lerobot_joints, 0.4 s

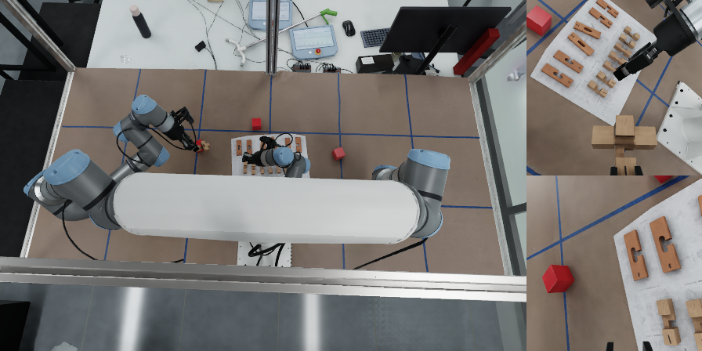R joints 19 -49 91 -52 96 95, 371 103 148, 21 57 -80, -14 -79 -60, 29. L joints -60 -95 -129 -97 -153 -4, 350 319 352, -17 -45 -88, -79 -47 39, 18. Camera -181 -4 1635, 30 1 -95, 3 -100 -1
{"right_j1.pos": 19.4, "right_j2.pos": -48.8, "right_j3.pos": 91.1, "right_j4.pos": -52.3, "right_j5.pos": 96.1, "right_j6.pos": 94.6, "right_grip.pos": 33, "left_j1.pos": -60.1, "left_j2.pos": -95.3, "left_j3.pos": -129.1, "left_j4.pos": -97.0, "left_j5.pos": -153.4, "left_j6.pos": -3.9, "left_grip.pos": 21}

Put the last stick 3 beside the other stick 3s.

{"right_j1.pos": 18.6, "right_j2.pos": -46.2, "right_j3.pos": 85.2, "right_j4.pos": -27.5, "right_j5.pos": 95.3, "right_j6.pos": 108.7, "right_grip.pos": 32, "left_j1.pos": -60.1, "left_j2.pos": -95.3, "left_j3.pos": -129.1, "left_j4.pos": -97.0, "left_j5.pos": -153.4, "left_j6.pos": -3.9, "left_grip.pos": 0}
